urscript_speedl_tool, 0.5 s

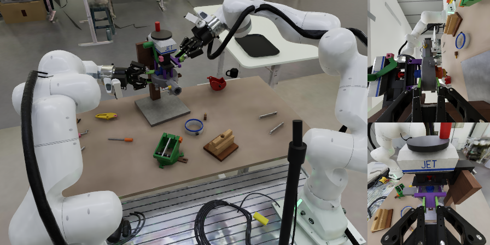R -18 552 1049, -75 50 -43, -49 0 87, 28. L -137 624 1011, 100 0 -5, 0 100 0, 41. Camera 834, 0 66 75, 100 0 0

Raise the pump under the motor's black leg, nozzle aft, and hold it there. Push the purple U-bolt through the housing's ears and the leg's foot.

speedl(in_tool([0.014, 0.001, 0.026, 0.00, 0.00, 0.00]), a=5) # right
rq_move(254) # right
speedl(in_tool([0.000, 0.000, 0.000, 0.00, 0.00, 0.00]), a=5) # left
rq_move(251) # left
